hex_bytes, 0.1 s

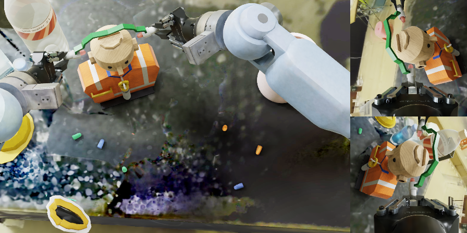R -44 958 516, -60 69 40, -37 -68 63, 15. L -240 959 449, 22 69 69, 10 68 -72, 15. Camera 1231, 0 95 31, 100 0 0

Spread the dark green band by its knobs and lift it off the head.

8387B87E07DD84C840FFF83484B7DE82684D7C0FFF
